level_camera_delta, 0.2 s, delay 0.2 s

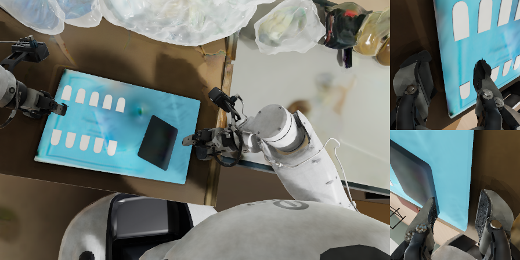R 240 829 139, -54 84 -1, 82 53 -20, 48. L -94 829 209, 52 85 2, 84 -51 -21, 47. Camera 852, 28 94 20, 96 -29 0

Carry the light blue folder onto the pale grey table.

R491498501500500499501 L509499494499500501501
